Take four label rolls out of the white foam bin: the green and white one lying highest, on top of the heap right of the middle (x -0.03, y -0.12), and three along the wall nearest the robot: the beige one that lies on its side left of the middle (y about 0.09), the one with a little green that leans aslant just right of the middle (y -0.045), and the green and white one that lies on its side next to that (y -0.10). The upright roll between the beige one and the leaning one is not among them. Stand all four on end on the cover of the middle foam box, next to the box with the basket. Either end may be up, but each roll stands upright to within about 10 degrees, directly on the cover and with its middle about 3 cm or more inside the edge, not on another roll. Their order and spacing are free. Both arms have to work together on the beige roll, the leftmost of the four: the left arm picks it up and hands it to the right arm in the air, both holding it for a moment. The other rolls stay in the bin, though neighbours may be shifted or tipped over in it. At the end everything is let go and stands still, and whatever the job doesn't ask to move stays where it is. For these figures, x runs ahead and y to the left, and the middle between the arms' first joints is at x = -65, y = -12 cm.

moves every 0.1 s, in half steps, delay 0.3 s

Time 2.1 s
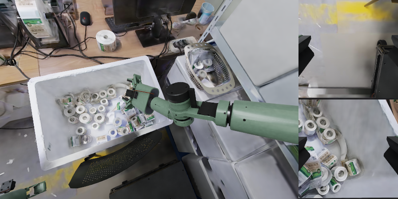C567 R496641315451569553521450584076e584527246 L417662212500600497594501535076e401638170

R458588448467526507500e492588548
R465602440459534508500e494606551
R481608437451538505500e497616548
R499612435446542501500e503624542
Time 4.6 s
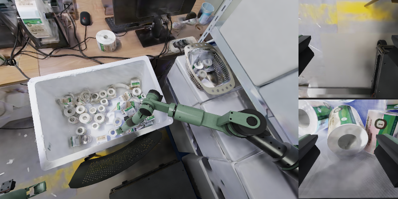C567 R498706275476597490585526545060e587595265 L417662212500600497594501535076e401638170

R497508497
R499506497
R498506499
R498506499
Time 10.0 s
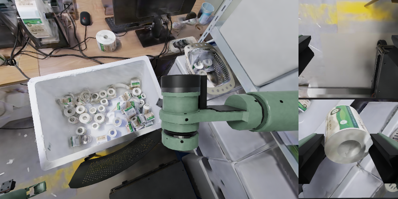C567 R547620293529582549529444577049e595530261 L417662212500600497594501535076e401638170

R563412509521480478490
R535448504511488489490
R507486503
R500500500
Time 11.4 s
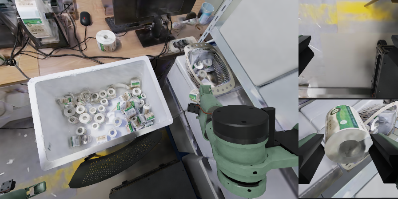C567 R571609294535571561484440578049e607510253 L417662212500600497594501535076e401638170

R612566463463500490490e521464467
R610554469467506498490e522464465
R595542474474510505490e520466465
R579530478481514510490e519470467
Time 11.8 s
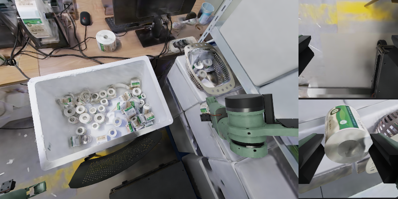C567 R594626288541580543470468590049e612503247 L417662212500600497594501535076e401638170

R562518489489514513490e518474468
R547508501495512513490e515476471
R533502504498510510490e510484478
R518500504502506507490e507490488
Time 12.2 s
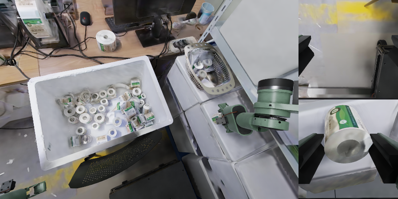C567 R613634283540588524477484596049e616496240 L417662212500600497594501535076e401638170

R506500502e504496495
hold
hold
hold
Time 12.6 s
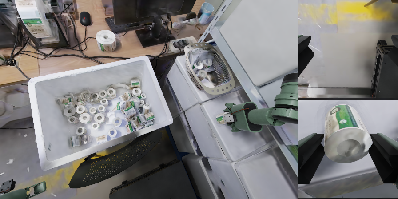C567 R620635283536591521484484597049e618493236 L417662212500600497594501535076e401638170

hold
R500502500
R500504500
R500504500e518504522
R500506500e522504526
R500506500
R500504500
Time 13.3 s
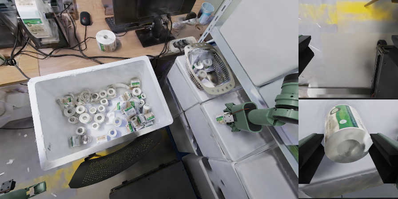C567 R619635283535591521484484597049e618493237 L417662212500600497594501535076e401638170

R500506500
R500506500
R500504500e511504515
R500504500e513504518
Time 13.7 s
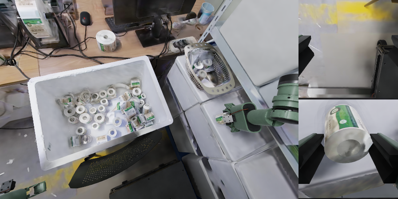C567 R619636283535591521484484597049e620493240 L417662212500600497594501535076e401638170

R500506500
R500506500
R500506500
R500506500
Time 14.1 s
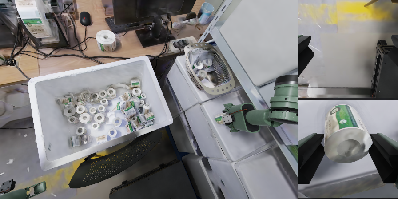C567 R619637283535591521483484597049e621494242 L417662212500600497594501535076e401638170

R500504500
R500504500
R500506500
R500506500
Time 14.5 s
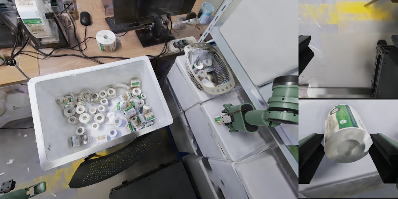C567 R619638283535591521484484597049e621495243 L417662212500600497594501535076e401638170

R500500500
hold
hold
R500498500
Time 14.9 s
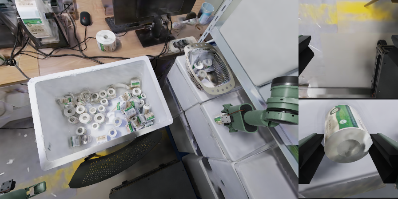C567 R619639283535591521484484597049e620495243 L417662212500600497594501535076e401638170

R500496500
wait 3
R500500500500500500527
R500500500500500500527
R501500498500500500521
R500498500500500500506
R493496502
R489494500
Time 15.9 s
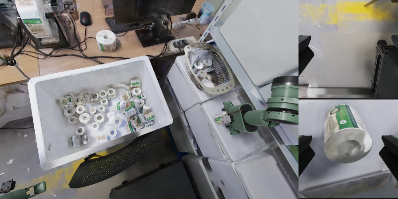C567 R619639283536591521484484597072e620495243 L417662212500600497594501535076e401638170

R474482505
R460472509499502502500
R447464510500508506500
R436456510500514511500
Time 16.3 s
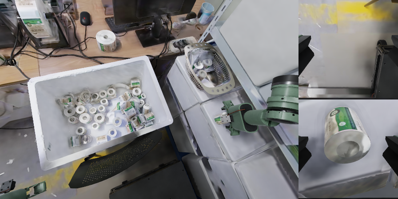C567 R618637284536591521484484597075e621495242 L417662212500600497594501535076e401638170

R429450514501516513500e529498513
R425448512501516513500e528502521
R424448514501516515500
R425448512499516515500
